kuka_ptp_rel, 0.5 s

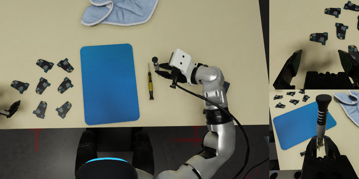R joints -58 -65 24 16 37 29 69, 347 -147 155, 32 73 -60, 92 -39 3, 14. L joints 10 98 -8 19 -79 6 -37, 271 356 54, 66 -25 -71, -33 -94 2, 81. Camera 154 -1 855, 18 -9 -98, -2 -100 9

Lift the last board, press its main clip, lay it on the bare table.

R: PTP_REL {A1 -4.42, A2 -1.01, A3 4.42, A4 15.52, A5 -12.63, A6 -26.89, A7 14.70}
R: GRIP(0.0)
L: PTP_REL {A1 -1.95, A2 -0.47, A3 -0.98, A4 0.22, A5 1.04, A6 0.75, A7 -0.14}
L: GRIP(81.8)
